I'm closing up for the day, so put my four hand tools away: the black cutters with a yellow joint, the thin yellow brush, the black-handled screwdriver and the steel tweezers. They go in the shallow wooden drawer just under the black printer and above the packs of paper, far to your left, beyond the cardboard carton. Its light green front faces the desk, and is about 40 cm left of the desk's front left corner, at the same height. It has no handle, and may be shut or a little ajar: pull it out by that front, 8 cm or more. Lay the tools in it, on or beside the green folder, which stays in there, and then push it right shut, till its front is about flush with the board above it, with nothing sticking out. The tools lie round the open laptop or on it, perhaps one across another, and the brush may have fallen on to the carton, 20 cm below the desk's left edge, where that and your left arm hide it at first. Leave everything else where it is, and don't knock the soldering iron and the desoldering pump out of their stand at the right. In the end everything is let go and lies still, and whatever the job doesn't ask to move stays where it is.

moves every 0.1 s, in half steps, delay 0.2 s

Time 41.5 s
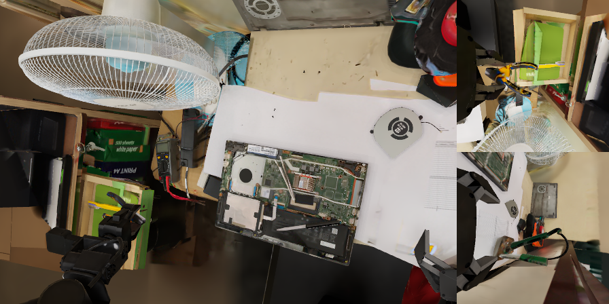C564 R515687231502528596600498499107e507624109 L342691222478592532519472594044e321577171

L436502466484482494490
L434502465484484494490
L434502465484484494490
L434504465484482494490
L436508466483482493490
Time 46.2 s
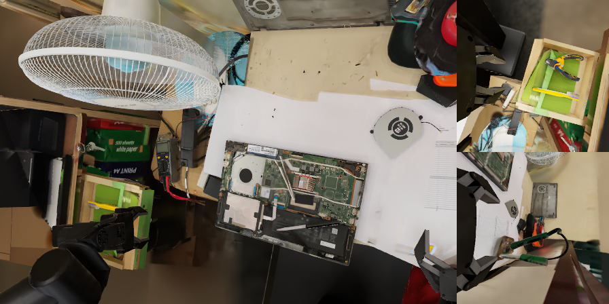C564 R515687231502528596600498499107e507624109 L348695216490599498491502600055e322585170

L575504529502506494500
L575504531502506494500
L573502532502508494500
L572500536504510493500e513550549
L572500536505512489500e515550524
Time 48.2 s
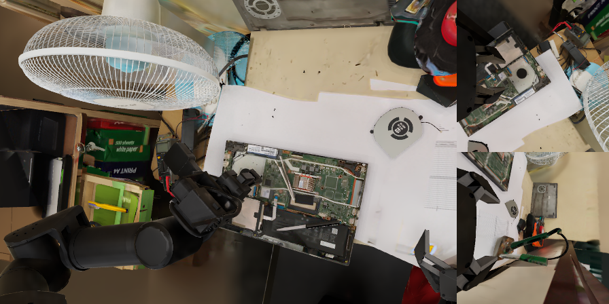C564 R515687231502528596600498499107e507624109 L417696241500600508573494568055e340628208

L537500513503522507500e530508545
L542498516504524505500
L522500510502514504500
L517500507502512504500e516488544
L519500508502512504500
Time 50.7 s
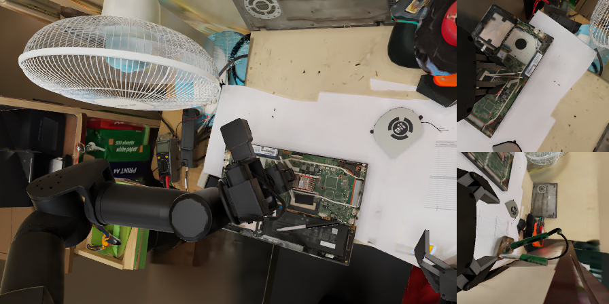C564 R515687231502528596600498499107e507624109 L433702246497600508593500537026e354627231

L497514501498500499500
L497516501
L497516501
L498512499e507492514
L501508498e506490516
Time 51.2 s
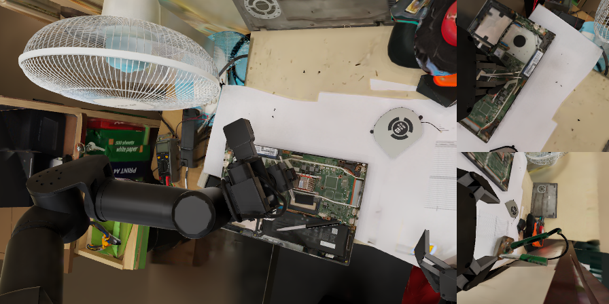C564 R515687231502528596600498499107e507624109 L433705246498600507593499537026e354626233

hold
hold
hold
hold
L500500500500500500474
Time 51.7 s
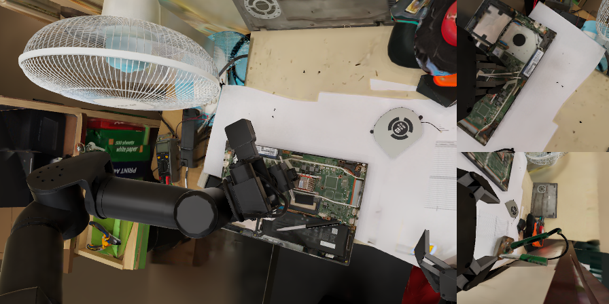C564 R515687231502528596600498499107e507624109 L433707246498600507593500537026e355625234

L500500500500502500474
L498500499499500502484
L498500499500500500490
L499500502500500500490
L500500500500500500490
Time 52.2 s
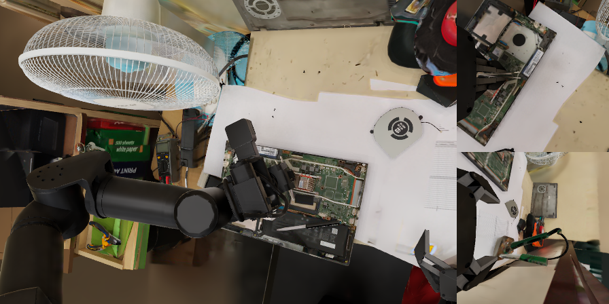C564 R515687231502528596600498499107e507624109 L433707246498600507593500537011e355625235

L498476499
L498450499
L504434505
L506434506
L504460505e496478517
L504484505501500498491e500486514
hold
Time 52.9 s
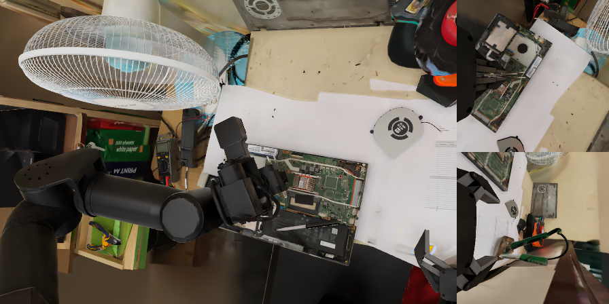C564 R515687231502528596600498499107e507624109 L433695246497600506593500537005e353622236

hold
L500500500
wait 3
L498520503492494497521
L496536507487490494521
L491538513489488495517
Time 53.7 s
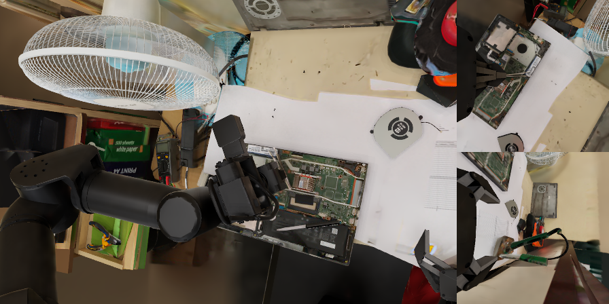C564 R515687231502528596600498499107e507624109 L433695246498600505593500537002e353620237

L493526510492490497505
L497522508496494499500e504494508
L499520504e507494512
L499518504
L499516502
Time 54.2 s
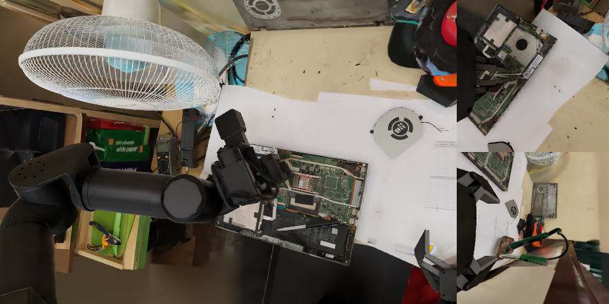C564 R515687231502528596600498499107e507624109 L432702247501600498590500544020e353620237

L499516502
L498516499498498499500
L499516497
L498512499
L500506500
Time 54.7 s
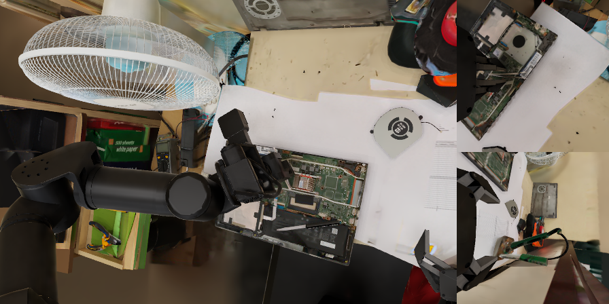C564 R515687231502528596600498499107e507624109 L432706248502600498590500544020e354620238

Le504494508
Le504494508
hold
hold
hold
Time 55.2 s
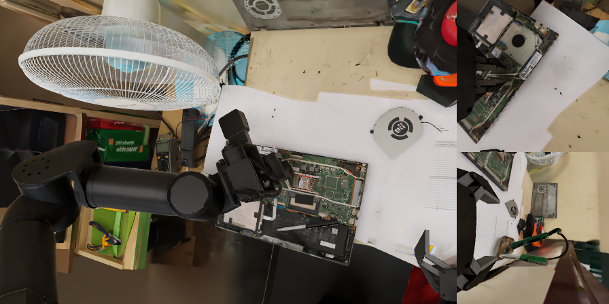C564 R515687231502528596600498499107e507624109 L432707248502600497590500544020e354620238

L502500501500500500480
L502500501500500500480
L500502500500500500489
L498502499500500500491
L498500499500500500491
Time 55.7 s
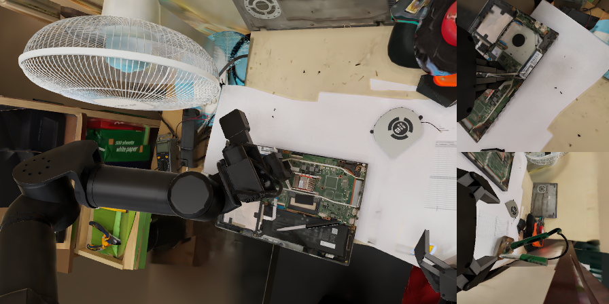C564 R515687231502528596600498499107e507624109 L432707248502600497590500544010e354620238

L498500499500500500491
L498476499
L498452499
L503436502
L506434506
L504458505
L504484505
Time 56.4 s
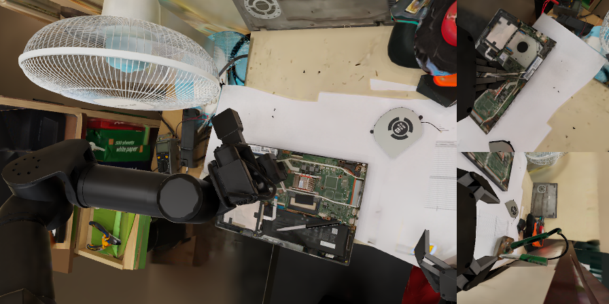C564 R515687231502528596600498499107e507624109 L431698247501600497590501544010e352618239

L501496503
hold
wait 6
L485500504505484496491
L470502509511470491491
L462504506512466489491
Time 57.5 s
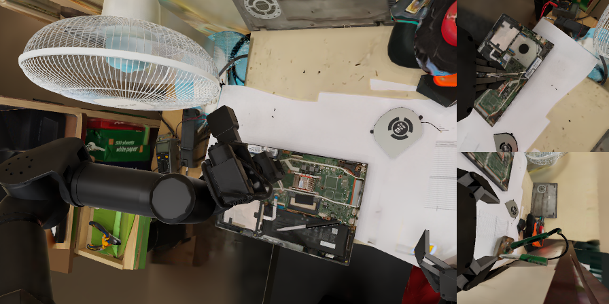C564 R515687231502528596600498499107e507624109 L431695248502600498589499546009e350616239

L463504501512466489491
L463502504512466489491
L463502501511466491491
L462502506512464489491
L462504503512464489491
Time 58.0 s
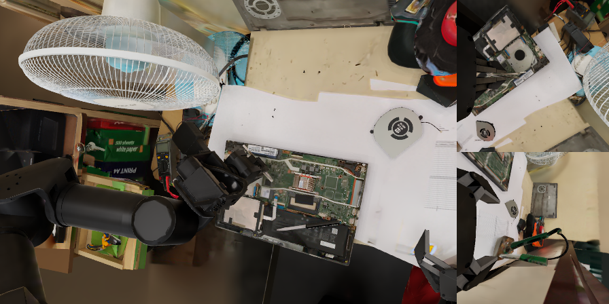C564 R515687231502528596600498499107e507624109 L422695251510599512570484570009e342616230

L458504501511464491491
L461504500511466491492
L460502499511466491492
L458502501511464491491
L457502500511464491492
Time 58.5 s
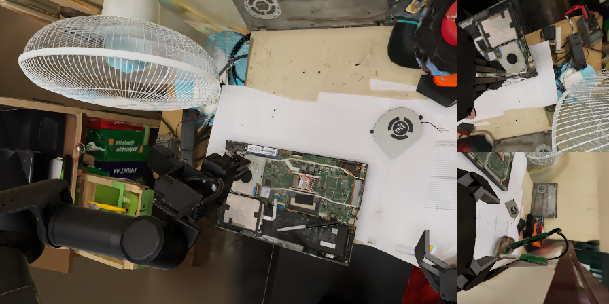C564 R515687231502528596600498499107e507624109 L413695254513595529542468585009e337616221

L456502501512466489491
L452502499512464489492
L450502500513464492492e486514428
L449502497512464493492e489516420
L444506494510462492492
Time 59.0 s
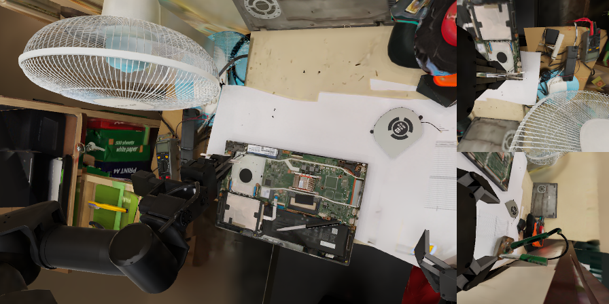C564 R515687231502528596600498499107e507624109 L402694256510589544510455589009e333617209

L438504492510462492492
L432502490512462493492
L429502484509468497492
L425502476506472499492e503492399
L426500470499484504492e495476417
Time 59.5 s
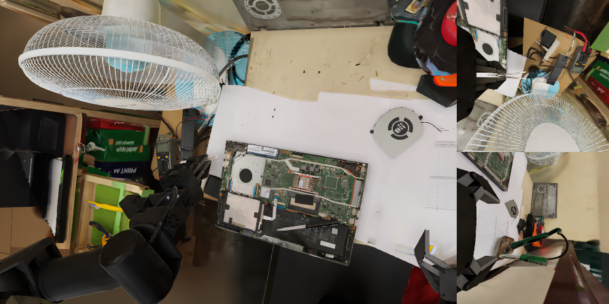C564 R515687231502528596600498499107e507624109 L387694256500583556479445581009e331619189

L428506456494494508492
L435500456490508515492
L440498450485516519492
L443498449484520516492
L441498448481520514492
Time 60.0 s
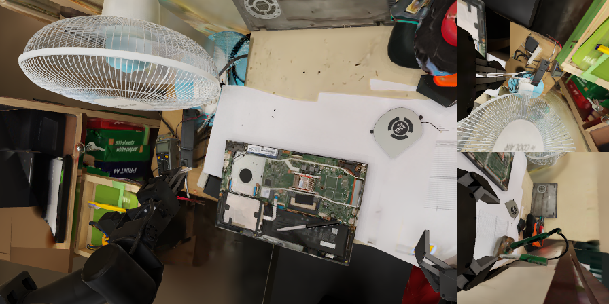C564 R515687231502528596600498499107e507624109 L370694248491584554478446581009e327610175

L435498449479518513492
L438498453481518511492
L432498454480516508492
L429498455480512508492
L423496460481510507492
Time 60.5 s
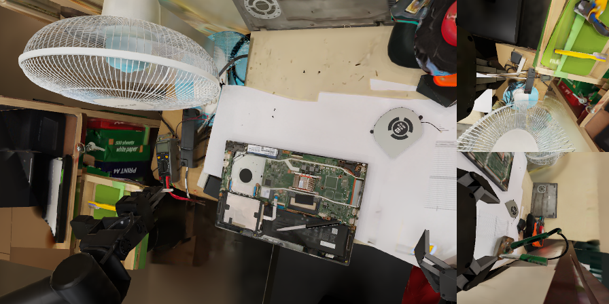C564 R515687231502528596600498499107e507624109 L357693237492591541498459591009e321589174

L426496463481510504492
L420494465481508504492
L424496466480506501492
L423496467479506498492
L422494469479506498492
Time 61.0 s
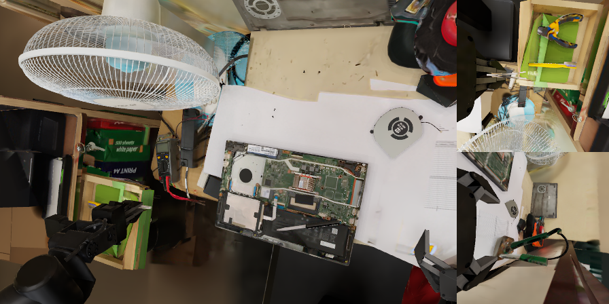C564 R515687231502528596600498499107e507624109 L341693227494597525508476597009e322575165

L421496471480504501492
L426498470480504501492
L453500480488502499492
L460512488493502500492
L464522485491502499492
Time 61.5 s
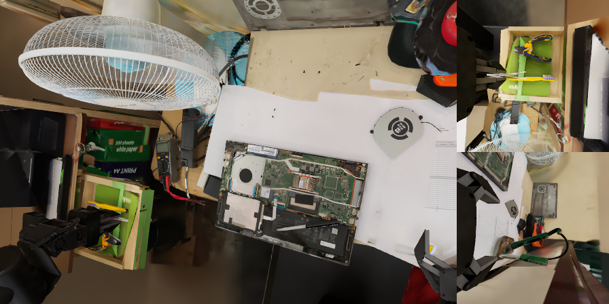C564 R515687231502528596600498499107e507624109 L325692220497600508512493599009e323569164

L461524483490502501492e493518510
L477516487493502500492e498516499
L487518494
L492522497
L492522494
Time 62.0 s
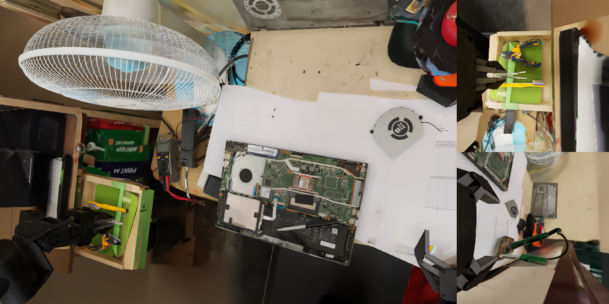C564 R515687231502528596600498499107e507624109 L318696217498600502514499599009e322571167

L493518496
L494514494
L494514494
L493516496497500501492e499518497
L493516496e499520497
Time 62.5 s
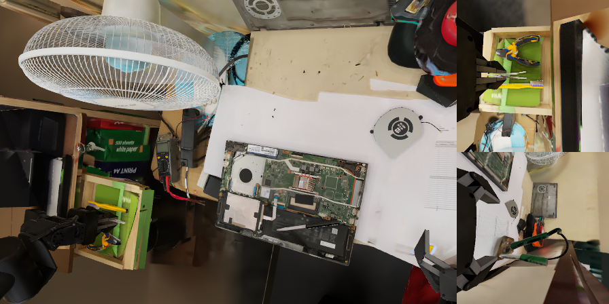C564 R515687231502528596600498499107e507624109 L317700217498600502515499599009e321574169

L497510498
L498504496
hold
hold
L499500497500500500514
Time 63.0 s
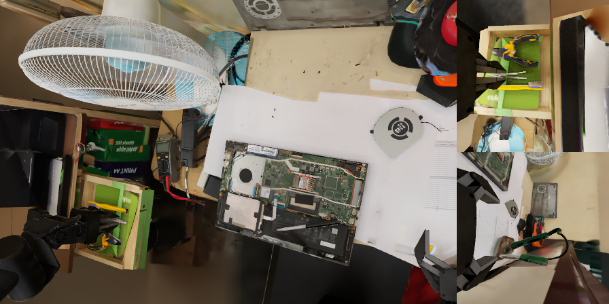C564 R515687231502528596600498499107e507624109 L316703217498600501515500599009e321576169

L498500499500500500512
L498500499500500500510
hold
hold
hold
hold
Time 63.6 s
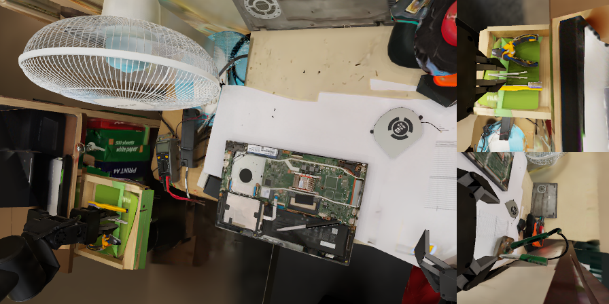C564 R515687231502528596600498499107e507624109 L316703217498600501515500599020e321575168

L504472501500506500500
L509444501502514501500
L528440509508522506500
L544450513512528511500
L564474516514530512500
L570492518517530514500
L578504514515530513500
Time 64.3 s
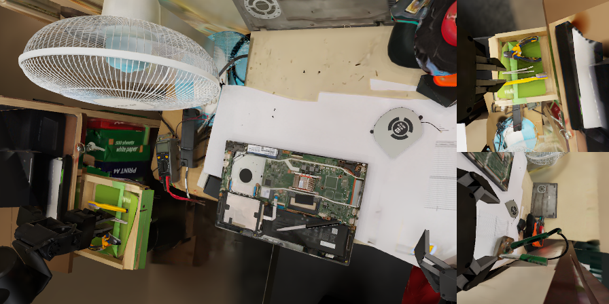C564 R515687231502528596600498499107e507624109 L322692218493599507532495595020e324570162

L580508510515530513500
L579508512515530513500
L581508509514528512500
L580508510512528511500
L580508510509528511500
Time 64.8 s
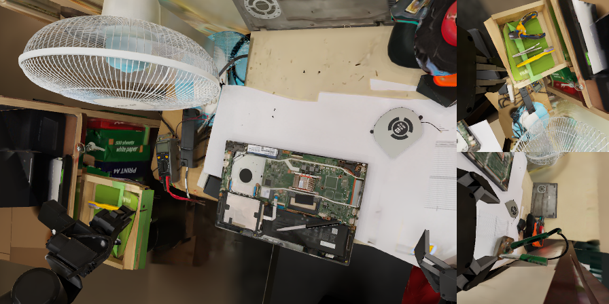C564 R515687231502528596600498499107e507624109 L339692224482595527558488581020e323572165

L576506513507528512500
L578504514505528511500
L575502514502528511500
L576500515499528512500
L575496517495526511500
